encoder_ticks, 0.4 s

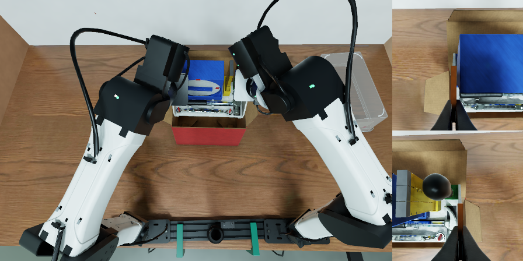R joints 37 100 122 -81 23 32, 345 -74 349, 62 -3 -78, -4 -100 0, 4. L joints -28 86 103 -69 -16 -19, 344 126 345, 66 -2 -75, -4 -100 0, 4. Camera 32 53 820, 37 2 -93, 0 -100 -2
2473,3181,3434,1123,2309,2417,4,1729,3031,3224,1262,1868,1830,4

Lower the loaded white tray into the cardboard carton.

2468,3148,3336,1167,2288,2438,0,1722,3014,3152,1282,1878,1812,0
